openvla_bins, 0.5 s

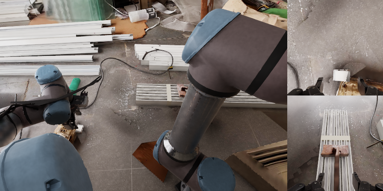R 303 -79 910, -50 52 69, 2 -80 61, 56. L -305 116 841, 1 60 80, -2 80 -60, 67. Camera 819, 0 -61 -79

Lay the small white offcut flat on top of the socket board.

128 128 128 128 128 128 162 128 127 128 128 128 127 194
